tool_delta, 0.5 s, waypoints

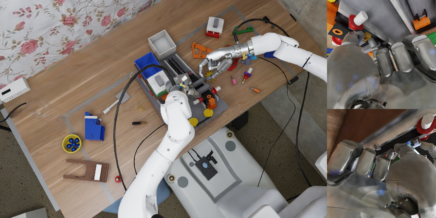R 176 1037 390, -37 50 -78, 72 -37 -59, 4, tips -54 -155 231, -54 -168 233, -29 -143 139, -8 -143 134, 11 -149 126. L 132 1016 320, 43 88 -20, -48 41 77, 13, tips -60 156 217, -60 178 219, -33 153 124, -12 156 120, 8 161 112. Camera 1205, 0 97 24, 100 0 0

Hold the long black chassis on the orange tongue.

R500500500500500500507t498504502i500500500 L500500500500500500487m500500500
